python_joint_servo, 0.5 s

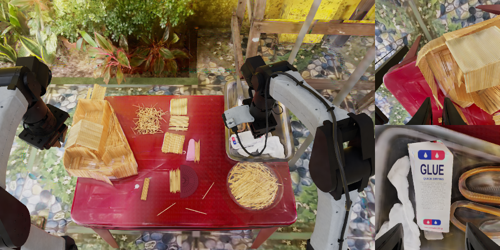R joints 19 119 98 -69 0 -86, 376 -184 80, -1 0 -100, 97 25 -1, 55. L joints 6 92 86 -84 -2 -58, 278 346 182, 0 3 -100, 90 -44 -1, 12. Camera -52 14 856, 49 0 -87, 0 -100 0
right.servo_j([0.325, 2.084, 1.713, -1.212, 0.000, -1.500])
right.gripper.move(0.055)
left.servo_j([0.110, 1.607, 1.509, -1.468, -0.027, -1.006])
left.gripper.move(0.012)

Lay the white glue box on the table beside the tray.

right.servo_j([0.329, 2.092, 1.591, -1.047, -0.001, -1.481])
right.gripper.move(0.054)
